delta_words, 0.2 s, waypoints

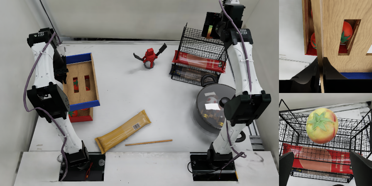R 355 625 681, 13 49 86, 99 0 -15, 87. L -356 763 495, -4 100 6, 97 2 22, 5. Camera 951, 1 87 49, 100 -1 0

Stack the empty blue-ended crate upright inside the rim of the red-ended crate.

R right 0 tipaway 0 open 1 L left 25 down 27 tipnear 3 cw 5 close 5
